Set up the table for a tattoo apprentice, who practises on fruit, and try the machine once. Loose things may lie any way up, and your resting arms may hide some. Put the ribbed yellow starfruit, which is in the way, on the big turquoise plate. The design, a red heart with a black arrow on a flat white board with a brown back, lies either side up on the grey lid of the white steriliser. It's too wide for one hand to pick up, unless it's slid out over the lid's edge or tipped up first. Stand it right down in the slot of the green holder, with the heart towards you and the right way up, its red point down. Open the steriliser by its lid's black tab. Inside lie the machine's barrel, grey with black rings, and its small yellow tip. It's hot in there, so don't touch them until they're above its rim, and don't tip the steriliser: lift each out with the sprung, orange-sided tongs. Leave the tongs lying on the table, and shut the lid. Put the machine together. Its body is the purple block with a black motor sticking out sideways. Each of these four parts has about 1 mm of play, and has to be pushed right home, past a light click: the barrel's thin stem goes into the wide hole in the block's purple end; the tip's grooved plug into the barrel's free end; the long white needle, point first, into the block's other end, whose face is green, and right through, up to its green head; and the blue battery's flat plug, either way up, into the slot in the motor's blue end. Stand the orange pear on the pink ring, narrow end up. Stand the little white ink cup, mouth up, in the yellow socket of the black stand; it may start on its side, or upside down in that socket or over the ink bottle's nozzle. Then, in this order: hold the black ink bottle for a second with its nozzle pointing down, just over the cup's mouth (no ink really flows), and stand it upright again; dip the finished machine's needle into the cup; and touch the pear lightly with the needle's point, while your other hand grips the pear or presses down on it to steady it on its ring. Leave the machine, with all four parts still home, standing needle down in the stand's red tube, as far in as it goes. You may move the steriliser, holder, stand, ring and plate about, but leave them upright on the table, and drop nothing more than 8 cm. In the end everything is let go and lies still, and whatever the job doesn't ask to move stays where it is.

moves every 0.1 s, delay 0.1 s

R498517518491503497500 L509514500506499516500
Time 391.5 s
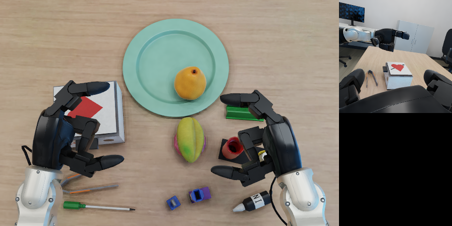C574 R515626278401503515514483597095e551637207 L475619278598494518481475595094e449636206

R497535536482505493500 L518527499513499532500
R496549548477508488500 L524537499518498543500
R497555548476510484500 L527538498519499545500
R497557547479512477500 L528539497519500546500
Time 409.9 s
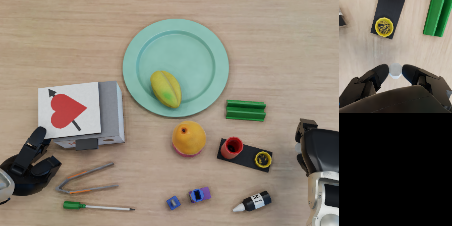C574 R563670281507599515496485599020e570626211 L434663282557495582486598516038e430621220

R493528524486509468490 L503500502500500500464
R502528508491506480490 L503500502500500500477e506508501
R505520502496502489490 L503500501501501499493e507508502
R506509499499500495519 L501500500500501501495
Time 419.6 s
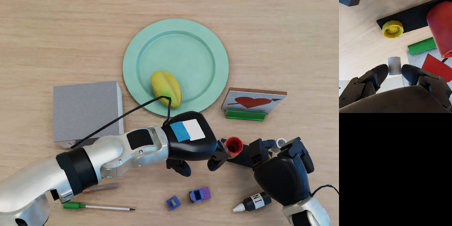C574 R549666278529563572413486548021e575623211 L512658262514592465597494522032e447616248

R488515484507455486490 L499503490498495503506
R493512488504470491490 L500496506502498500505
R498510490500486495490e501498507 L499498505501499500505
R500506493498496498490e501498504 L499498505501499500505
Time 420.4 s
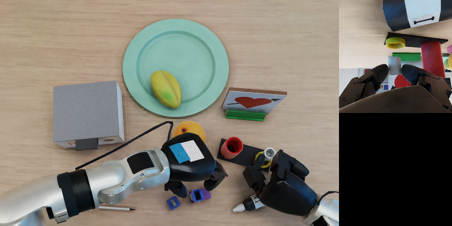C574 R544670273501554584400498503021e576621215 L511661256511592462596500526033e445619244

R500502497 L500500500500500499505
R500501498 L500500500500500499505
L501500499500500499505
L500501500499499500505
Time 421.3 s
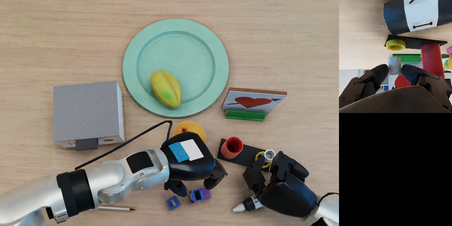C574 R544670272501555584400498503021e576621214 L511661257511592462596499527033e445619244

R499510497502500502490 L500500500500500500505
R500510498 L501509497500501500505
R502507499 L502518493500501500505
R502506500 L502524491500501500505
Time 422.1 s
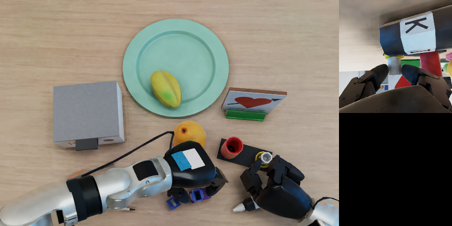C574 R544675272500553585400495503021e573625215 L512669254512591461596499527034e447622242

R502503499500500499518 L499504497500501501471
R500501500500500500514 L500502498500501500480
R499501500500500500510 L499502498500501500486
R498500501500499500508 L499502498500501500486
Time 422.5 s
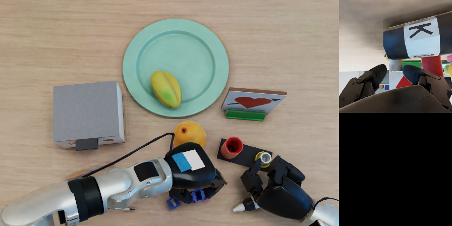C574 R544676271501553585400496503027e572625216 L512669253512592461596499526024e448623242

R498500501500499500507 L499502498500500501486
R499500501500499500506 L499502499
R500501500500500500506 L499502499
R500500500500500500506 L499495499
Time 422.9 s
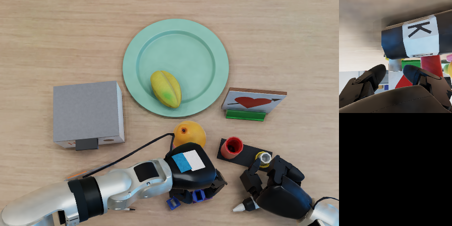C574 R544675271500553585400496503028e572625216 L512669253512592462597498526024e448623242

R500500500500500500506 L499489499
R500500500500500500506 L500475499
R500500500500500500505 L503464501
R500500500500500500505 L504471502
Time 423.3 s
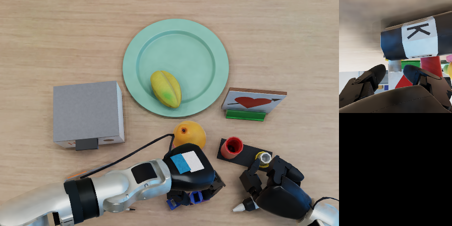C574 R544676271500553585400496503029e572625216 L511666252509592461597501526024e446622242

R500500500500500500505 L504484501
R500500500500500500505 L503493502
R500500500500500500505 L503494503
R500500500500500500505 L502495503
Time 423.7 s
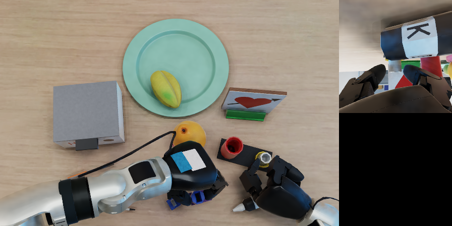C574 R544676271500553585400496503029e572625216 L511661252510592461597501526024e445620243

R500500500500500500505 L502495503
R500500500500500500505 L502496502
R500500500500500500505 L501498501
R500500500500500500505
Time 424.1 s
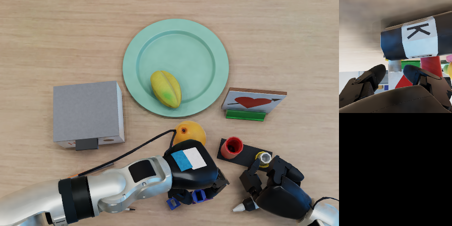C574 R544676271500553585400496503029e572625216 L511660253511592462597500526024e445620243

R500499500500500500505
R500500500500500500505
R499483497500500501506 L497479515490499491490
R498467493500499502506 L493458530480497483490
R479450487499495519507 L490444541472495477490
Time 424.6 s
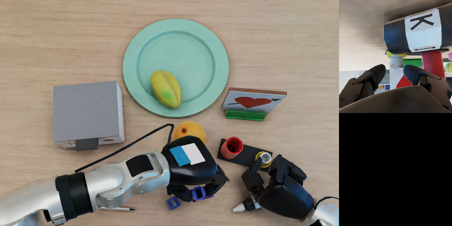C574 R545673271501553585400496504029e574623215 L511656256515589456596497527024e444618244

R459442485498491536507 L491439541470495474490
R453438486497490548508 L490442538467494471490
R453436487497490551508 L489445535465494469490
R454437486496489551509 L489458523463495467490
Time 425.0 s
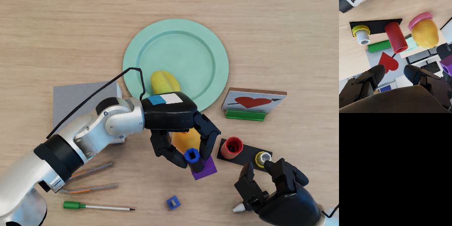C574 R532652266471548583410457494031e579616213 L508638269539558429592483536024e446615248

R454437485496489551508 L490470513463495467490
R453437484496489551509 L490479504463496467490
R454437485497489551508 L490483501463497468490
R472458490499492533507 L491484500463497468490
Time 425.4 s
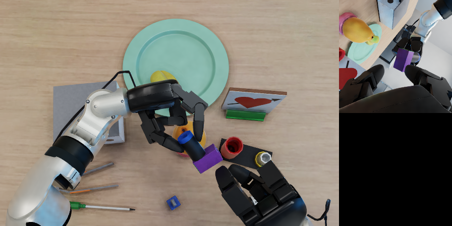C574 R515628262439521576453413487035e577620212 L506628272554502416581471552024e452621247

R488481494499496515506e491511493 L492485500463498468490
R498496497499498503506e497503492 L495489500476499479490
R499496498500499501506 L498493500489500490490
R499496498502499500505 L499497500498501498490
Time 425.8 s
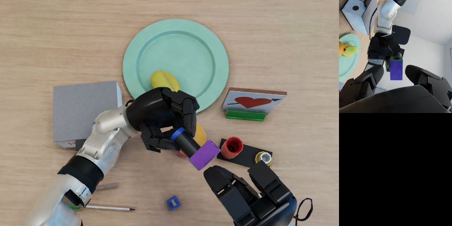C574 R511621261433509574473405488036e573625211 L504624273551456426570471566024e454626242

R499497498502500501505 L500500499
R499498498501500501505
R499499499500500500505
R499500499500500500505
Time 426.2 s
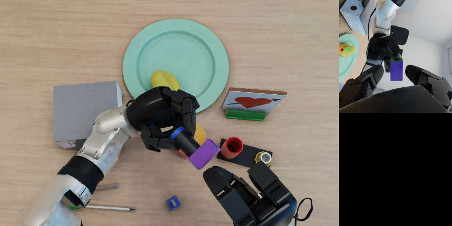C574 R511620260433508573473405486036e573625211 L504623273550455427569470566024e454626241

R500500500500500500505
R500500500500500500505
R500500500500500500505
R500500500500500500505
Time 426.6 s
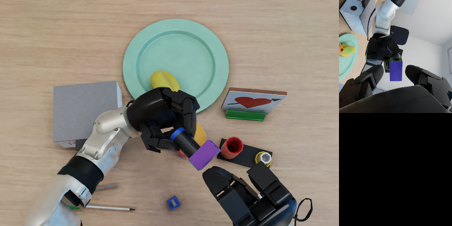C574 R511619260433508573473405486036e572625211 L504624272550454426570471566024e454626241

R496498505499499500505
R492495511498499500505
R489496514499499500505
R489498513499500501505
R492502510499500500505
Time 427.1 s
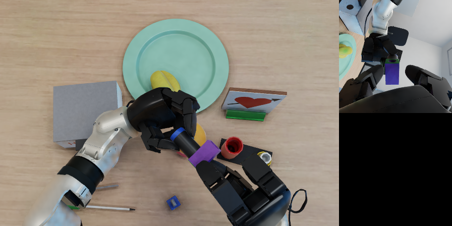C574 R508618263432508573473405485036e571626214 L504624272550454426570471565024e454626241

R494502508498500500505
R497502504498500500469
R498501503499500500469e497503498
R499501501499500500478
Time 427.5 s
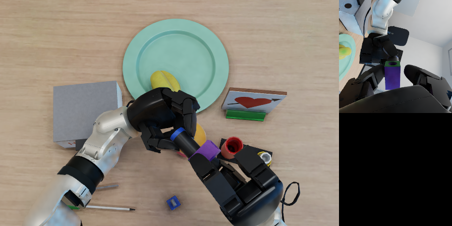C574 R506619265432509573473405486027e569628215 L504623272550454426570470565024e454626241

R500499501500500501486
R500498500501500500486
R500499500501500500486
R500499500
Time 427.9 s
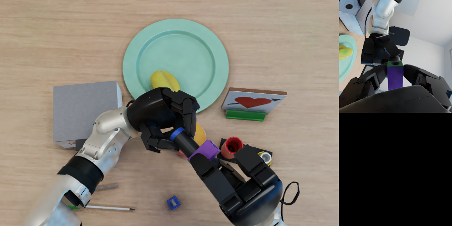C574 R506619266432509573473404487023e569628214 L503623272550454426570470565024e454626241

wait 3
L500501500499500500522
L500501500499500500522
L500501500499500500515
L500499500500500500512
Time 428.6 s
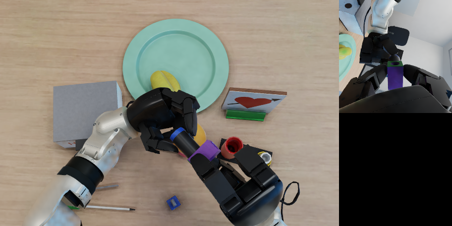C574 R506619266432509573473405486023e569628215 L504624272550454427569471566030e454627241

L500499500500500500509
L500499500501500500507
L499500500501500500506
L499500500500500500506
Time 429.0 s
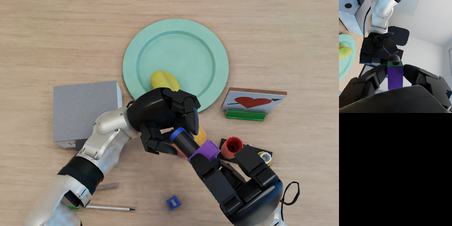C574 R506619266432509573473405486023e569628215 L504624272550454427569471566035e454627241

L500500500500500500505
L500499500500500500505
L500500500500500500505
L495510507501501503505
L490522514501501507505
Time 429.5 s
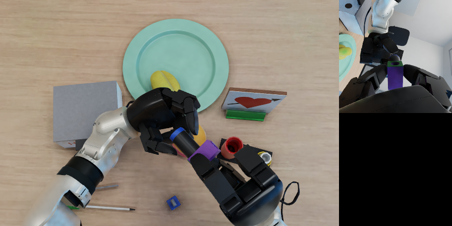C574 R506619266432509573473405487023e569628215 L503624273550454426570471565035e454626242

L499536498506502521505
L509546477509503534505
L513552461518505539505
L513554458524506537505
